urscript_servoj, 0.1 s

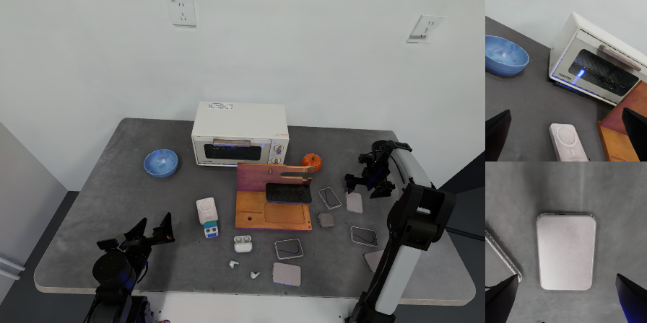R joints -15 124 106 -70 0 -2, 412 -409 61, 2 0 -100, -20 -98 -1, 76. L joints -1 2 12 -18 8 -30, 227 275 186, 98 -14 -16, -5 -87 49, 88. Camera -70 46 812, 64 -1 -77, 2 -100 3
servoj([-0.2571, 2.1632, 1.8587, -1.2210, -0.0079, -0.0413]) # right
rq_move(33) # right
servoj([-0.0111, 0.0375, 0.2137, -0.3208, 0.1411, -0.5157]) # left
rq_move(0) # left

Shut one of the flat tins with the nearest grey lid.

servoj([-0.2574, 2.1758, 1.8627, -1.2301, -0.0035, -0.0351]) # right
rq_move(35) # right
